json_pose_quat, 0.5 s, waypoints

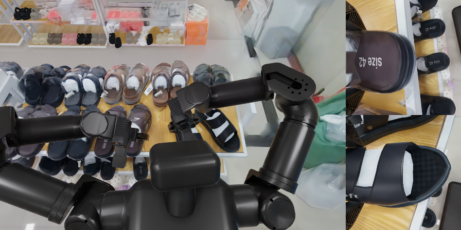R 359 -56 55, 26 -16 -95, -24 95 -22, 90. L 335 179 20, 34 -6 -94, 17 98 0, 89. Camera -40 19 845, 51 -2 -86, -4 -100 0
{"right": {"position": [0.359, -0.056, 0.055], "rotation": [0.117, -0.133, 0.979, -0.097], "gripper": 0.090}, "left": {"position": [0.335, 0.179, 0.020], "rotation": [0.176, 0.086, 0.981, -0.014], "gripper": 0.089}}

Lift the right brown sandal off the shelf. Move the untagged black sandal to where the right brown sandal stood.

{"right": {"position": [0.358, -0.051, 0.094], "rotation": [0.122, -0.166, 0.974, -0.093], "gripper": 0.055}, "left": {"position": [0.337, 0.178, 0.065], "rotation": [0.183, 0.086, 0.979, -0.015], "gripper": 0.055}}
